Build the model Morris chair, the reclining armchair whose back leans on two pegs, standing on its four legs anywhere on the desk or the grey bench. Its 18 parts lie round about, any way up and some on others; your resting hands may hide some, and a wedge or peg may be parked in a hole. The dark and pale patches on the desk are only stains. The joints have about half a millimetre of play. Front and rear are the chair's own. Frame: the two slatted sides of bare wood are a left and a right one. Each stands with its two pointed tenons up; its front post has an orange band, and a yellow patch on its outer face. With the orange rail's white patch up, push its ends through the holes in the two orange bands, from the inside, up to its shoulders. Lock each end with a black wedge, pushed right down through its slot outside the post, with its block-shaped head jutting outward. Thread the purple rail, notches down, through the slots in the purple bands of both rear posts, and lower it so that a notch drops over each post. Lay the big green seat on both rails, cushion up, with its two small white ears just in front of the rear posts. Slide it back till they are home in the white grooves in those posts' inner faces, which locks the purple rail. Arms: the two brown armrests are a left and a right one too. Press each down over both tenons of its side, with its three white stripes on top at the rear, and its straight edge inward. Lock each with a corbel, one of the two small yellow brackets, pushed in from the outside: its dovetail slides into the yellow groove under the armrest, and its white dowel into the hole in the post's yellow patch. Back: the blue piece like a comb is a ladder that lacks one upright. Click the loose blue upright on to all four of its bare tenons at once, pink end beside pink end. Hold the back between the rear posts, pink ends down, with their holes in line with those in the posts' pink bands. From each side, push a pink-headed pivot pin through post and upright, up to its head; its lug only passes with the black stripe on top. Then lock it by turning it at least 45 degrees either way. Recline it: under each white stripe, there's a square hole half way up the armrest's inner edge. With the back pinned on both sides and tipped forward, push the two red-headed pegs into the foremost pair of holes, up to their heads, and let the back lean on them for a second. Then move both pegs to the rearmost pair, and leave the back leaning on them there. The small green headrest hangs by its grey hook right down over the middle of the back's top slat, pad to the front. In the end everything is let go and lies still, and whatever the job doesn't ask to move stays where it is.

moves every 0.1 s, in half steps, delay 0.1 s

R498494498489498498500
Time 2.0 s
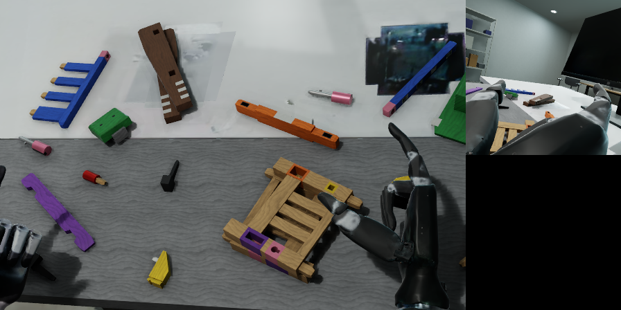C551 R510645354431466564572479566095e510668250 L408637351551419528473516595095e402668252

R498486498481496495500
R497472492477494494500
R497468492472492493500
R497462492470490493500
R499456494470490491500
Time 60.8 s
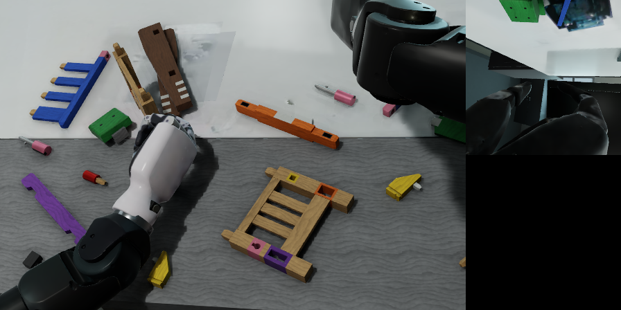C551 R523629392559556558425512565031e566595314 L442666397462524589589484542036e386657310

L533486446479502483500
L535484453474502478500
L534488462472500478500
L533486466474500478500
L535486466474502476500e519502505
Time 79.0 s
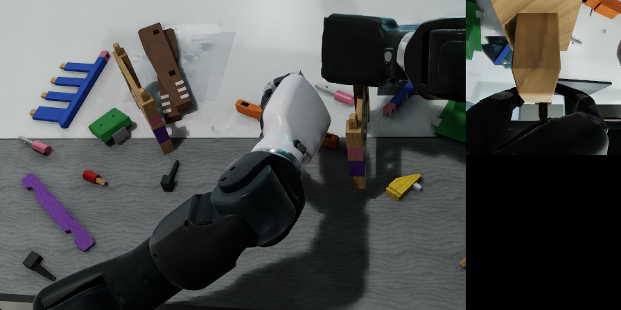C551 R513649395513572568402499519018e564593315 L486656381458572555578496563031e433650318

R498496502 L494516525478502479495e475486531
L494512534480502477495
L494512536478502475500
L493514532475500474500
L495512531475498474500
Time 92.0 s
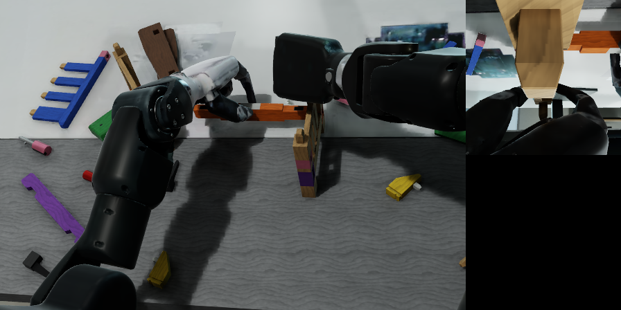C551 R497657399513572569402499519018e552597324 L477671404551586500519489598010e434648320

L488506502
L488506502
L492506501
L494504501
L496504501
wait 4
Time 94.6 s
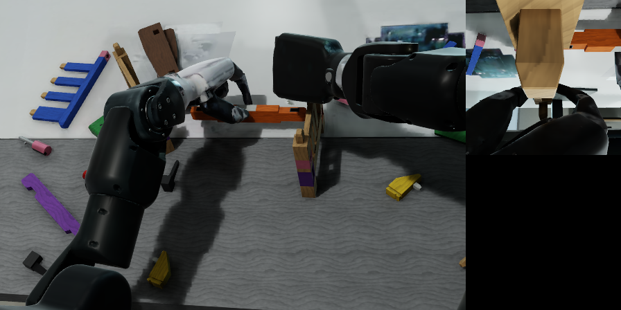C551 R497657399513572569402499519018e552597324 L475671403552585498520490598010e433648320

hold
hold
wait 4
L502500502498498502494
hold
L504500501
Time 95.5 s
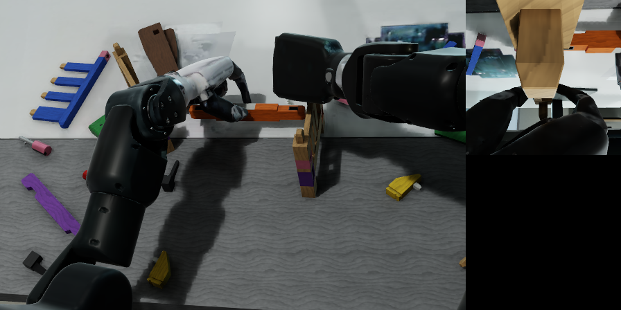C551 R497657399513572569402499519018e552597324 L475671404551586499519490598010e433648321

L502502502498498502494
hold
hold
hold
hold
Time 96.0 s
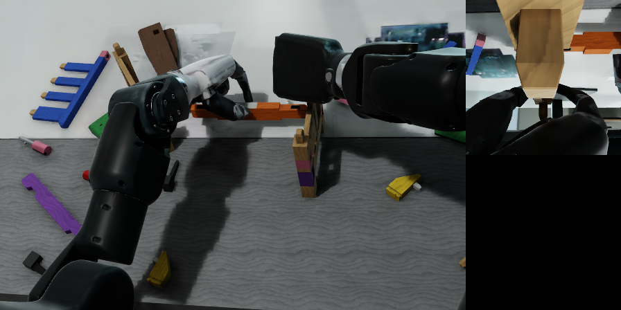C551 R497657399513572569402499519018e552597324 L476671404551586499518491598010e434647321

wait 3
L502498500
L506498499500502502494
L508498499
L508498499
L508498499
L510500498
L508500499
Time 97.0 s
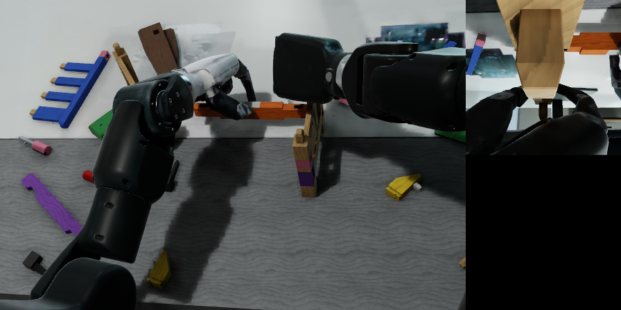C551 R497657399513572569402499519018e552597324 L477671404550587499518491598010e434647321

L508500497
L508500497
L506500497
L508500497
L508500497
L506500497
L504500499
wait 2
L496500501
L492502501
L490502502
L488502502
L488502502
L490502502
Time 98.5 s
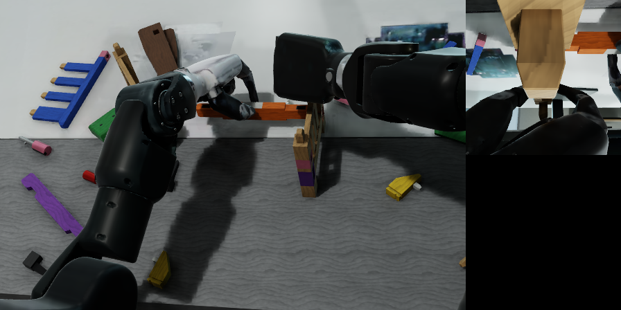C551 R497657399513572569402499519018e552597324 L478671404550587498519491598010e435646321

L490502502
L490500502
L490500504
L492502503
L494502503
L494502501
L496500501
L496500501
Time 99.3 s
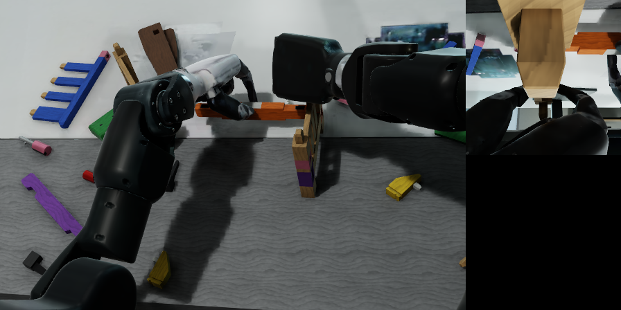C551 R497657399512572569402499519018e552597324 L477671404550587498519491598010e434647321

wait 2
L504500499
L512500498
L518500497
L516500499
L518498497
L522498496
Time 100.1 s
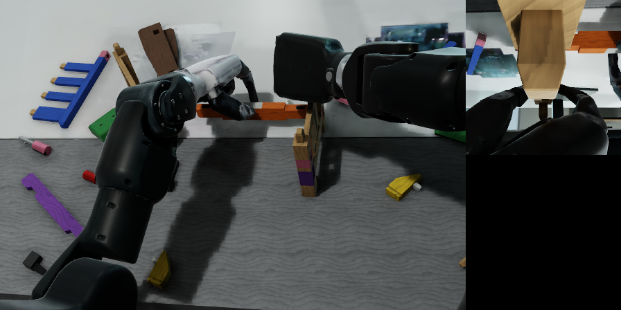C551 R498657399513571569402499520018e552597324 L478671404550587498518491598010e435646321

L523500494
R495500497 L500500500500500500494
R493500497 L500500500
R493500497
R493500497 L504500499
R493500497 L506500499
R495502497 L508500497
R496500499 L508500497
R496500499 L506500499
R495502497 L506500499
R496502499 L506500499
R496502499 L506500499
R495502497 L506500499
R495502497 L506500499
R496502499 L506500499
R496502499 L500500498
R495502497 L494500499
R495502497 L487502498
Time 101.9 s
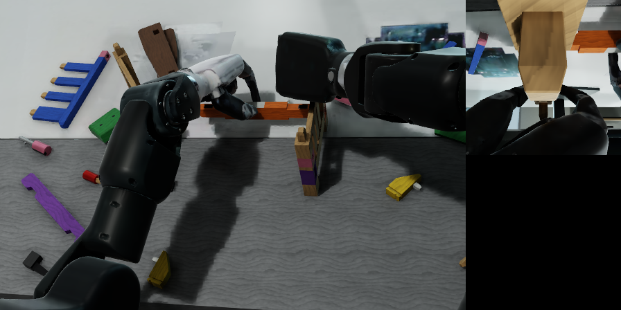C551 R498657399514571569402499520018e552597323 L478671404549587499518491598010e436646321

R498502498 L492502499
L492500499
L488500500
R504502501 L490500500
R507500503 L496500501
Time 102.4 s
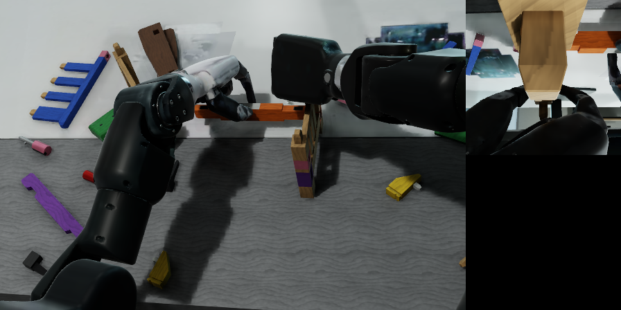C551 R497657399512571569402499519018e552597324 L476671404549587499518491598010e434647321

R509500503
R511500502
R509500503
R509500503
R507500503
R507500503
R504500501
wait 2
L506500499
L512498498
L516498497
L513500496
L517498495
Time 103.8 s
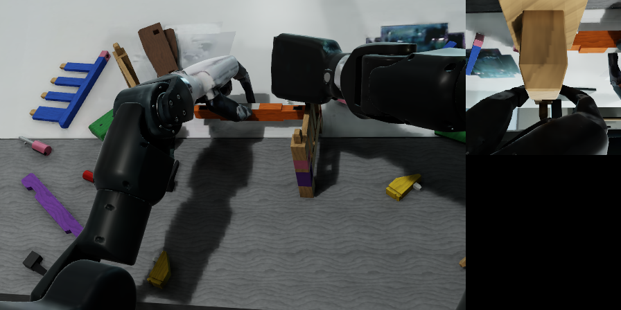C551 R497657399512571569402499519018e552597324 L476671404550587499518491598010e434647321

L521498494
L523498494
L525498492500502502494
R496498499 L527498491
R494498499 L500500500500500500494
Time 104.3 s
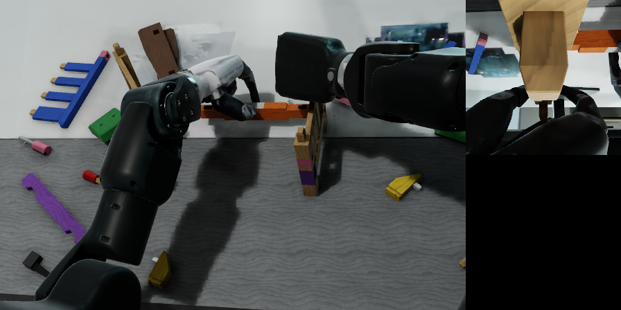C551 R498657399514571569402499520018e552597323 L478671404549587500516491598010e436646321

R491498497 L500500500
R491500497
R491500497 L506500497
R491500497 L506500497
R494500499 L508500497
R493500497 L506500497
R494500499 L506500499
R494500499 L506500499
R494500499 L506500499
R495500497 L506500499
R493500497 L506500499
R493500497 L506500497
R496500499 L506498497
R495500497 L498500498
R495500497 L491500497
R496500499 L486500498
R498500498 L488498500
L486500500500500502494
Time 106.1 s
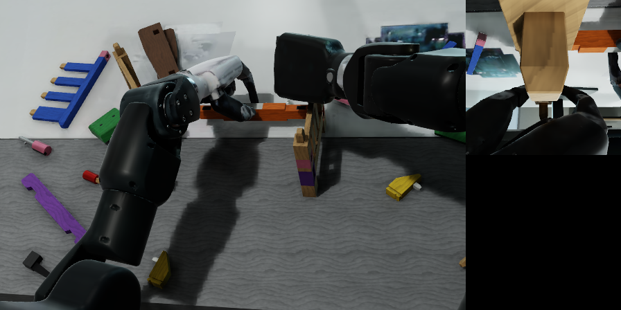C551 R497657399513571569402499519018e552597323 L477671404549587500516491598010e436647321

R504502501 L484498501
R504500501 L480498501
R507500503 L486498500
R509500505 L490498502
R509500505 L494500501
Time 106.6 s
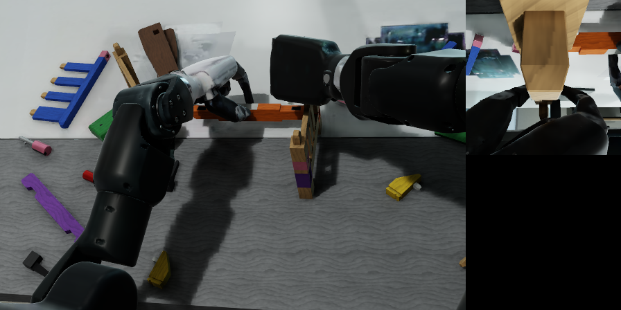C551 R496657398512571569402498518018e552597324 L476671404548587499517491598010e435647321

R509500505 L492500501
R507500503 L494500501
R504500501 L494500501
R504500501 L496502501
R504500501
hold
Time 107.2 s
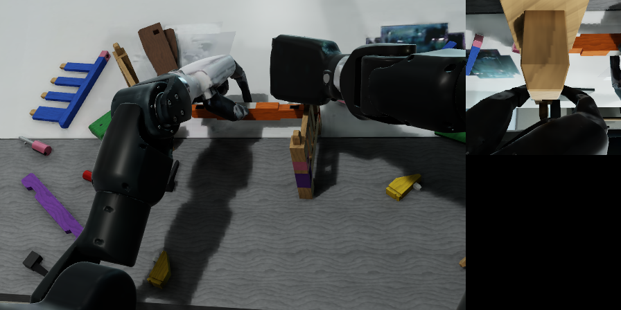C551 R496657398512572569402498518018e552597324 L475671404548587500517491598010e434647321

hold
L498502498
L496500499500500502494
L496500499501500504494
L495502497
L496502499
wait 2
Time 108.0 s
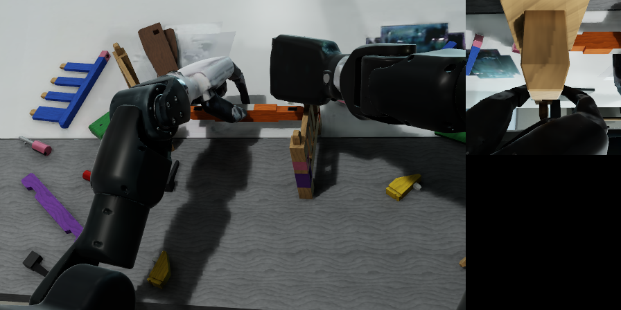C551 R496657398512572569402498518018e552597324 L474671404548588500517491598010e434648320

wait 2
L506498499498498502494
L510496498
L512494498
L514492500
L514494500
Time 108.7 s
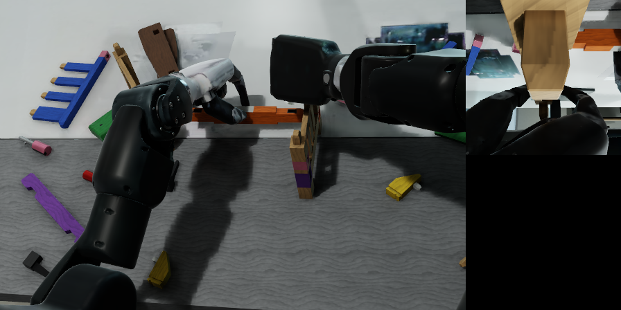C551 R496657398512572569402498518018e552597324 L474671403546589500516492598010e434648320

L514494500
L512494500
L509494503
L509494503
L508494501
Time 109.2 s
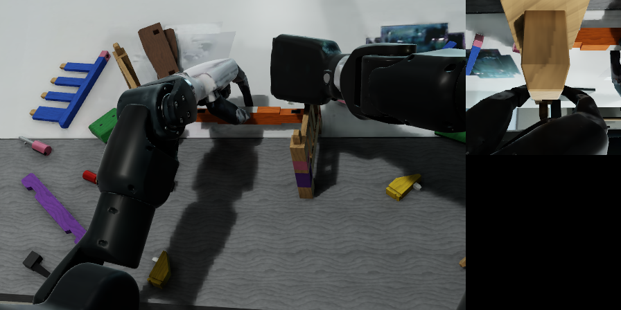C551 R496657399512571569402499518018e552597324 L475672403546589499516493598010e435647320

L506494501
L506494501
L506494501
L506494501
L504496499
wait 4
L496502501
L492502499
L490504500
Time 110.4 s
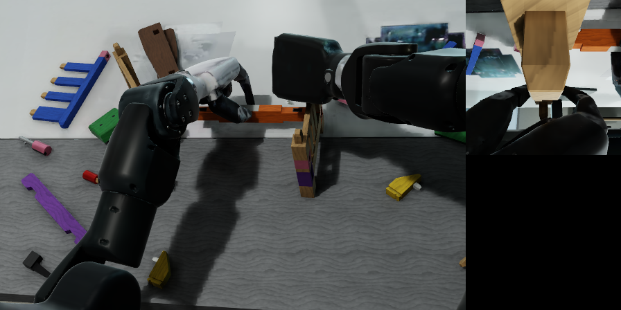C551 R497657399513571569402499519018e552597324 L476671403546589500516492598010e436647320

L488506500
L492506499
L494506499
L494506499
L494506499
L494506499
L494504501
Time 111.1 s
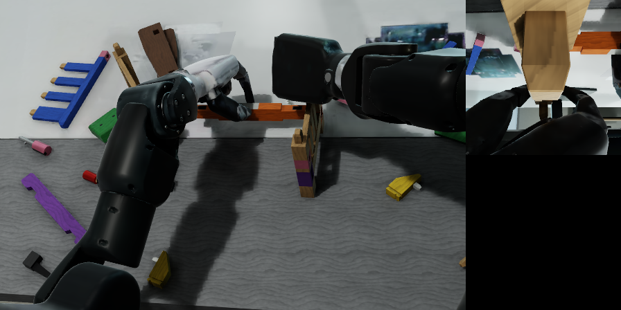C551 R497657399513571569402499519018e552597324 L476670403546589500516491598010e435647320

L496504501
hold
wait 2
L501500504500502498494
L504498510500504498494
L505496507
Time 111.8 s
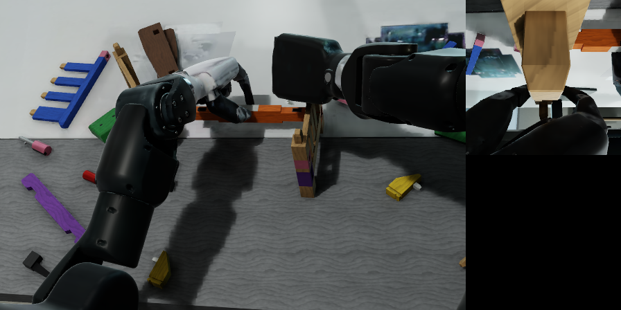C551 R497657399513571569402499519018e552597324 L476672403547588499517492598010e435647320

L511492504
L514490502
L513492502
L511492502
L511492502
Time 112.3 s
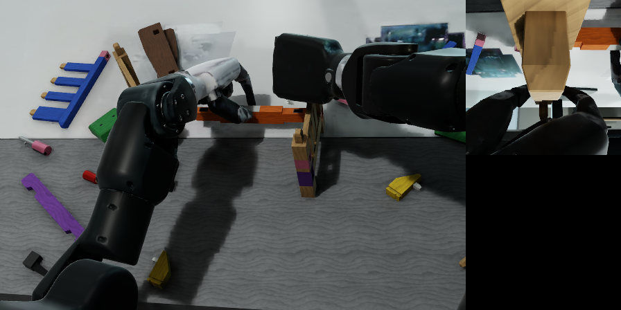C551 R497657399513571569402499519018e552597324 L476672403547588498518493598010e435647321

L509492503
L509492503
L508492501
L506494501
L506494501
L506496501
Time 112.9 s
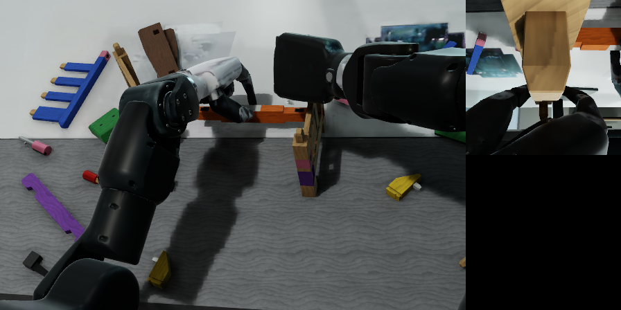C551 R498657399513571569402499519018e552597323 L477672404546589498517493598010e435646321

L504496501
L502496500
L502498500
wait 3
L496500501
L492502499
L490504500
L486508500
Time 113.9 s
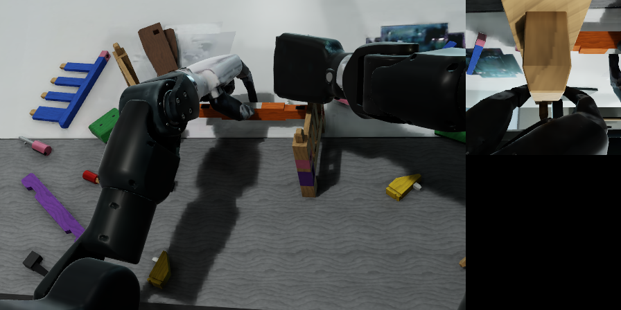C551 R497657399513571569402499519018e552597323 L477671404547588499517492598010e435646321

L486510500
L488508500
L488508500
L488506500
L490506500
L492506501
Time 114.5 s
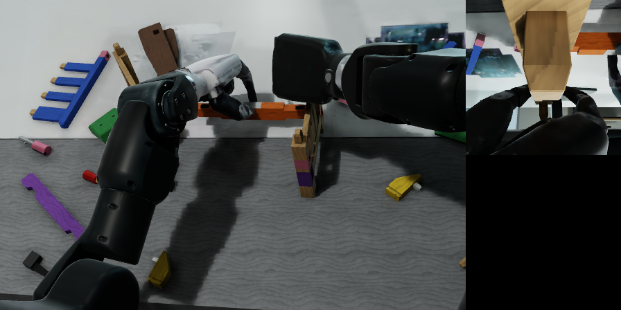C551 R497657399512571569402499519018e552597324 L477670404547588499518491598010e435647321

L494506501
L496506499
L496504499
L496504501
hold
hold
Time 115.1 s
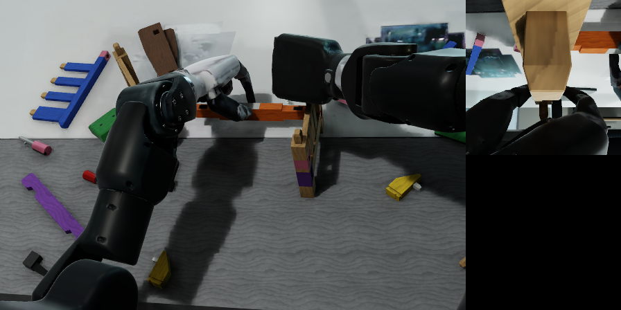C551 R497657399512571569402499519018e552597324 L476671404547588499518491598010e435647321

hold
L500498500
L500496502500500498494
hold
L500498500
L506498499
L514498498
L514498498
L510496498
L510494498
L510494498
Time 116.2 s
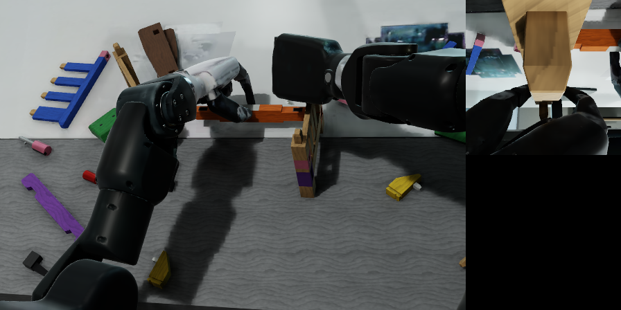C551 R497657399513571569402499519018e552597324 L476672404547588499517492598010e435647321

L510494498
L510496498
L508496499
L508496499
L506496501
L504496501
L504496499
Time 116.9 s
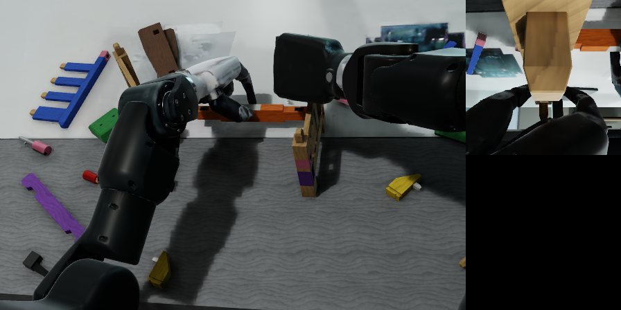C551 R498657399513571569402499519018e552597323 L477671404547588499517492598010e435647321

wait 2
L496502499
L490504500498500500494
L489506498
L484510501
L482510501
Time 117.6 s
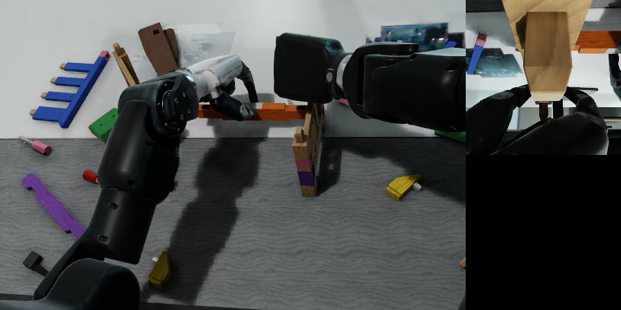C551 R498657399513571569402499519018e552597323 L477671404548588499518492598010e435646321

L484508503
L486508502
L488508500
L488508500
L488508500
L488508502
L490508502
L494506501
L496504501
hold
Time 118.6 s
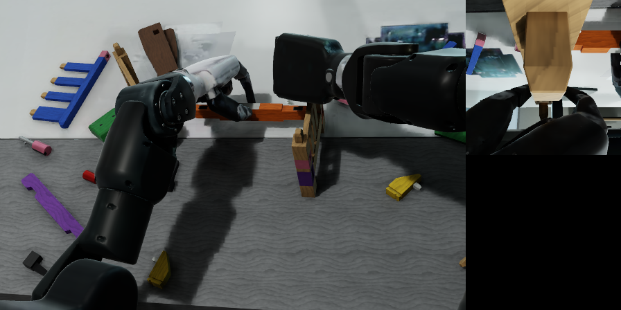C551 R497657399513571569402499519018e552597324 L476671404548588499518492598010e435647321

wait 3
L498498500
L496498503500502498494
L496498503501502496494
L493496505
L496498503
L498496502
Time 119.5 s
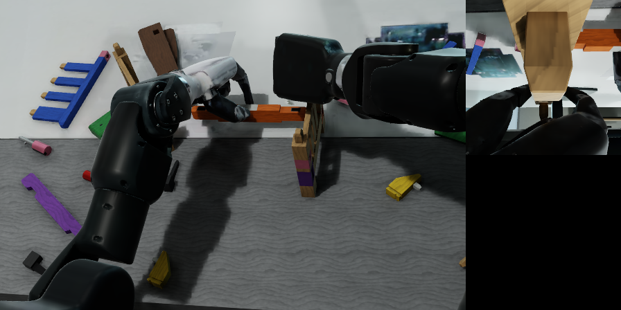C551 R497657399513571569402499519018e552597324 L475671404549587498519492598010e434647321

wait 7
L506498501500502500494
L513498502
L513498502
L513494502
L511494502
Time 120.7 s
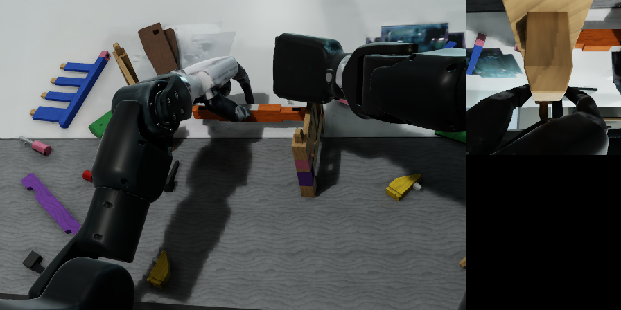C551 R497657399513571569402499519018e552597324 L476672404549587497519492598010e434647322

L512496500
L512498500
L510498498
L508498499
L506496499
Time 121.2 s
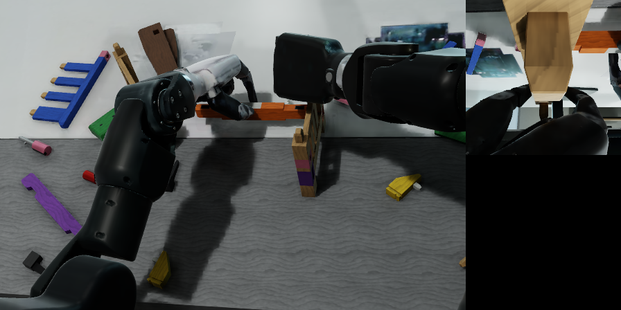C551 R497657399513571569402499519018e552597324 L477671404549587497519492598010e435646322

L508498499
L508498499
L506498499
L506496499
L506498499
L504498499
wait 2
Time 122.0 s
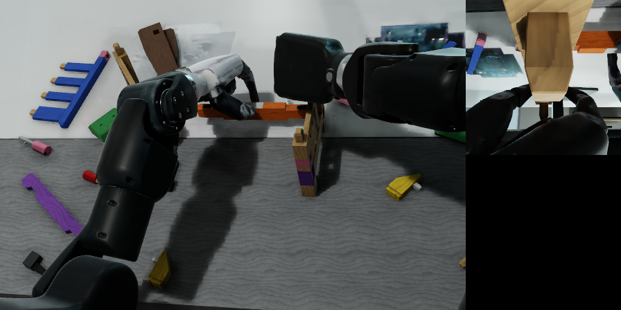C551 R498657399513571569402499520018e552597323 L478671404549587498519492598010e435646322

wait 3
L504500499
L510500498
L514498498
L518498497
R496500499 L500500500
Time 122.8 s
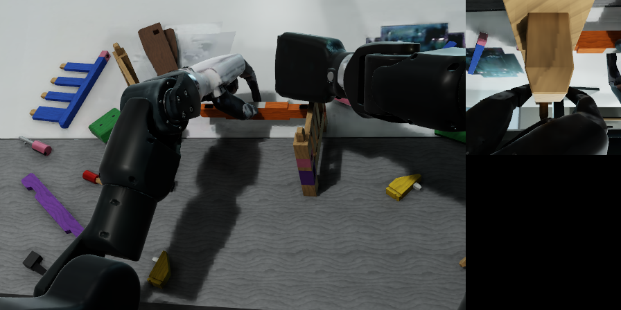C551 R498657399514571569402499520018e552597323 L479671404549587498518492598011e436646322

R494500499 L500500500
R493500497
hold
L500500500
L502502500
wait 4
L496502499
L490504500500498502494
L490506500
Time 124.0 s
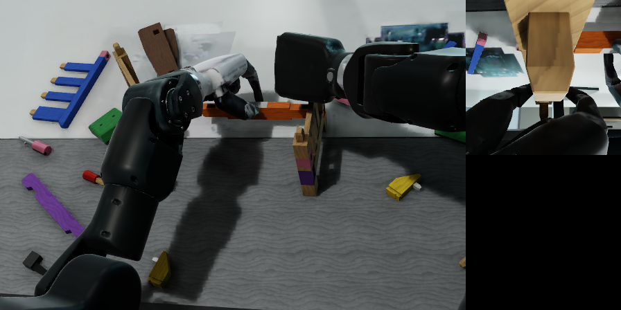C551 R498657399513571569402499520018e552597323 L479671404549587498519492598011e436646322

L490506500
L487504498
L490504500
L492504499
R504500501 L492504501
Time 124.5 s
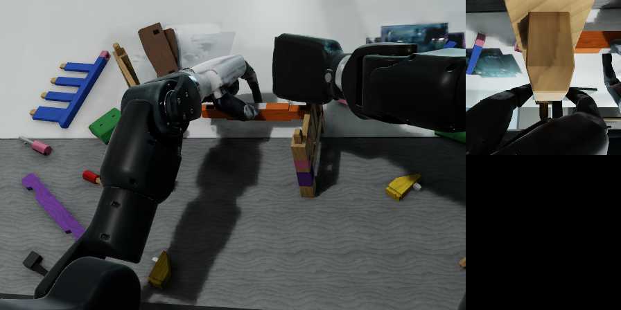C551 R497657399513571569402499519018e552597324 L479671404549587498519492598011e436646321

R504500501 L494504501
R504500501 L494504501
R504500501 L494504501
R504500501 L494502501
L494502501
L496502501
R504500501
R502500502
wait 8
L506500499
L510498498
L516496497
L520496497
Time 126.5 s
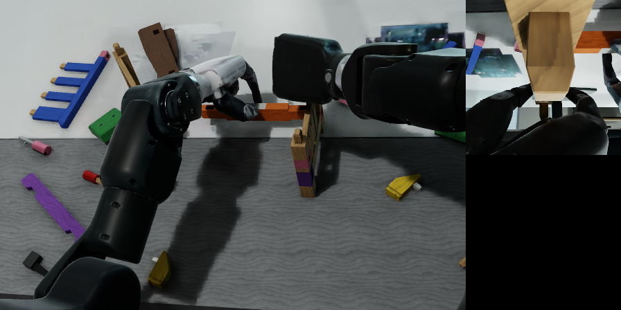C551 R497657399513571569402499519018e552597324 L479671404548587498518492598011e436646321

L522498496
L524498496
L523498494
R496500499 L527496493
R496500499 L531496493
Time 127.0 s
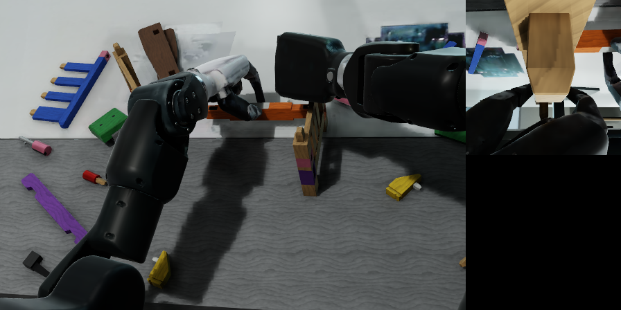C551 R498657399514571569402500520018e552597323 L480671404548588499517492598011e437645321

R493500497 L531496491502502498494
R493500497 L500500500500500500494
R493500497 L500500500
R491500497 L504498499
R493500497 L508498499
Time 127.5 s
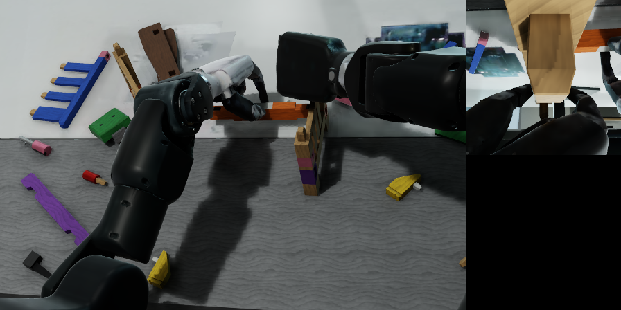C551 R499657399514571569402500520018e552597323 L481672404547588499516492598011e438645321

R493500497 L510496498
R493502497 L512496498
R495502497 L512498498
R495500497 L510498496
R495500497 L510500496
R496500499 L510498498
R494500499 L510498498
R493500497 L508498499
R495502497 L508498499
R496502499 L510498498
R495500497 L503498495
R493500497 L495498497
R496500499 L495498497
R498500500 L496496499501504496494
L494494499501504496494
L498494498
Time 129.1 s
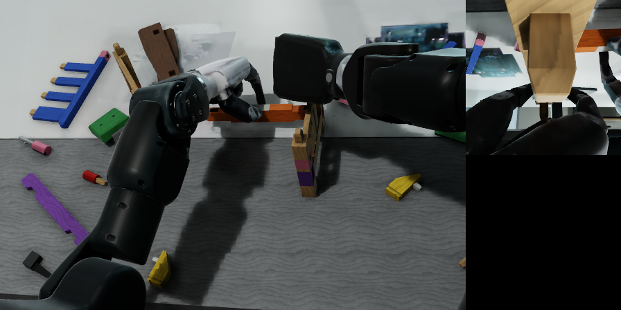C551 R497657399512571569402499519018e552597324 L480672403548588499517493598011e437646321

R507502503 L504494499
R509500503 L506494499
R509500503 L506494499
R509500503 L506494499
R507500503 L506494499
R507500503 L506494499
R507500503 L504496499
R504500501 L504498499
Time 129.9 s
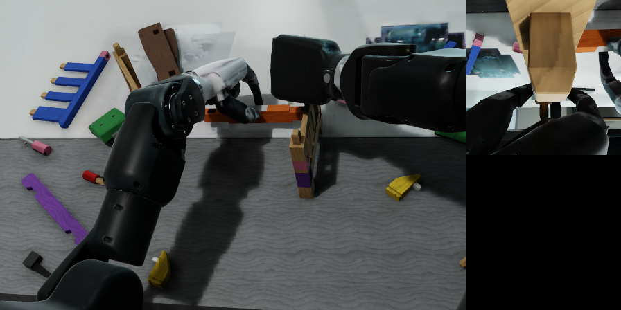C551 R496657399512571569402499518018e552597324 L479672403548588498517492598011e437646321

L502498500
hold
L506494499500500502494
L510492498503500504494
L510490500
L510490500501500506494
L506492499499500508494
L510492500
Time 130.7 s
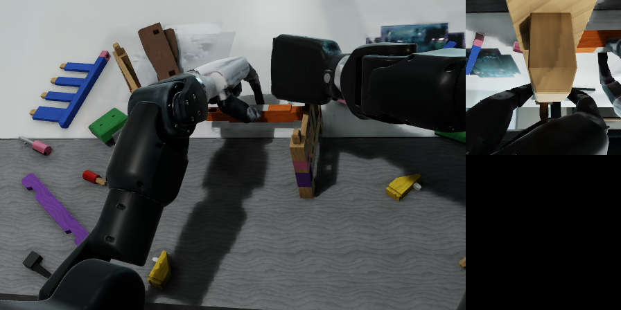C551 R497657399512571569402499518018e552597324 L480671403546589499517492598011e437646321

L510494500
L512496500
L512496500
L514496498
L516496497e519496493
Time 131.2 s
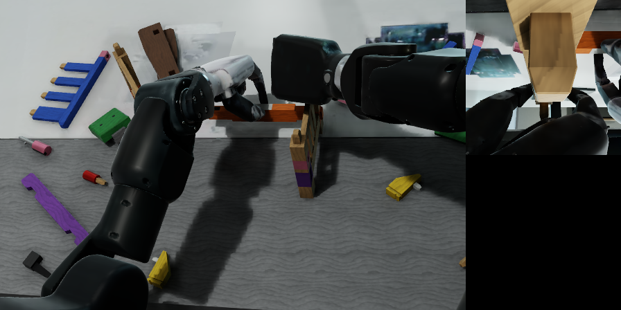C551 R497657399512571569402499518018e552597324 L481671403545589498517493598011e438645321

L520496497e521494492
L524496496
L523496494
R496500499 L523496494
R496500499 L527496493
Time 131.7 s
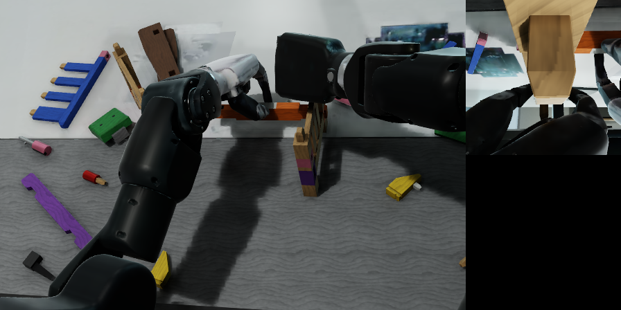C551 R498657399514571569402500520018e552597323 L483671403544590499516493598011e441644320

R493500497 L500500500500500500494
R489500498 L500500500
R489500498
R491500497
R491500497 L504502499
R491500497 L506502499
R491500497 L506500499
R493500497 L506500499
R493500497 L506500497
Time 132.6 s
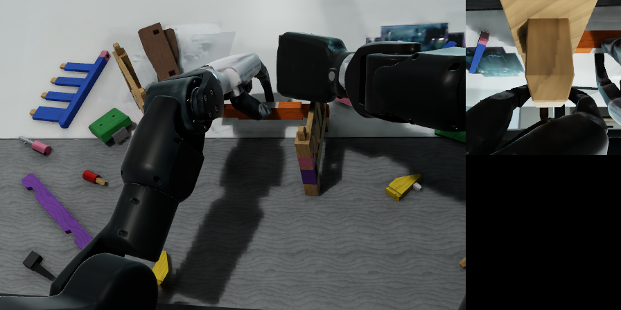C551 R499657399514571569402500520018e552597323 L483671403544590500516493598011e441644320

R493500497 L506500497
R494500499 L506500497
R494500499 L506498499
R494500499 L506500499
R493500497 L506500497
R493500497 L506498497
R493500497 L504498497
R493500497 L508500497
R493500497 L511500496
R493500497 L513498496
R493500497 L517496493502504498494
R493500497 L519494491501506496494
